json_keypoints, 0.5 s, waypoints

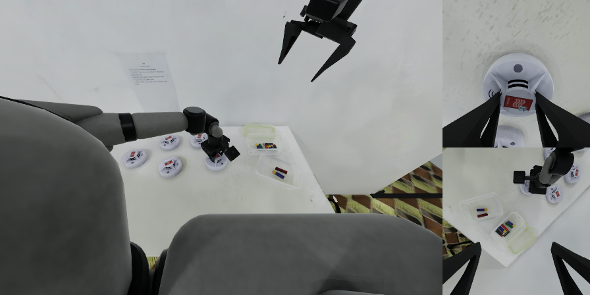R 430 -125 393, -1 34 -94, 65 72 25, 88. L 442 86 46, -1 1 -100, -70 72 1, 43. Base. Camera 64 58 494, 70 1 -72, 0 -100 -1
{"right": {"points": [431.0, -165.8, 505.8, 394.3, -164.4, 379.4, 464.7, -86.6, 406.3]}, "left": {"points": [443.4, 85.0, 165.9, 420.4, 108.8, 46.3, 464.6, 63.5, 45.5]}, "base": [0.0, 0.0, 0.000]}

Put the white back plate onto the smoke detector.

{"right": {"points": [431.1, -166.6, 505.1, 394.3, -165.3, 378.5, 465.0, -87.1, 405.6]}, "left": {"points": [443.5, 83.9, 164.7, 415.0, 113.1, 45.0, 470.7, 55.7, 44.4]}}
